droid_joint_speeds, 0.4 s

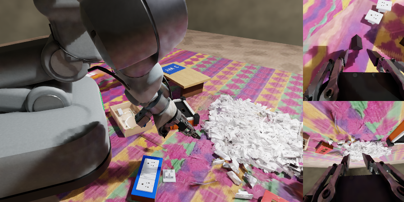R joints -36 21 -64 116 -103 -19 -51, 343 -295 171, 70 -5 -71, 7 100 0, 40. L joints 70 -40 4 -81 -98 -14 -50, 323 539 35, 32 51 -80, 85 -53 -1, 56. Camera -5 -793 663, 28 81 -51, 95 -32 0

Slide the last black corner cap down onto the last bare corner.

[0.00, 0.00, 0.00, 0.00, 0.00, 0.00, 0.00, 0.60, -0.05, -0.04, 0.02, 0.12, 0.01, 0.03, 0.07, 0.44]
